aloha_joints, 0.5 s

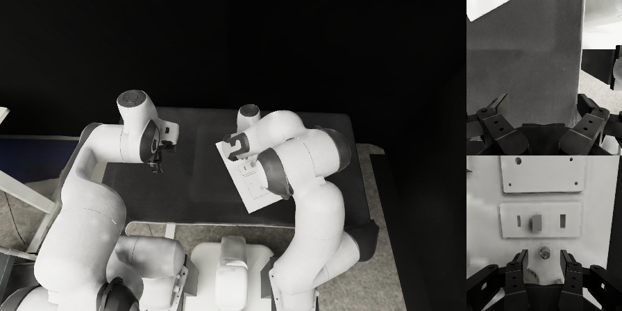R joints 26 23 -5 -130 2 152 130, 504 -68 54, 0 -2 -100, -41 91 -2, 42. L joints 0 -41 -1 -154 -1 113 45, 329 243 318, 1 0 -100, -100 0 -1, 85. Camera -122 -15 1177, 48 1 -88, 3 -100 1
[-0.007, -0.724, -0.012, -2.691, -0.013, 1.979, 0.778, 1.00, 0.453, 0.403, -0.093, -2.261, 0.035, 2.651, 2.267, 0.49]

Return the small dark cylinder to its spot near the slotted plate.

[-0.007, -0.724, -0.012, -2.691, -0.013, 1.979, 0.778, 1.00, 0.422, 0.418, -0.067, -2.266, 0.068, 2.678, 2.215, 0.49]
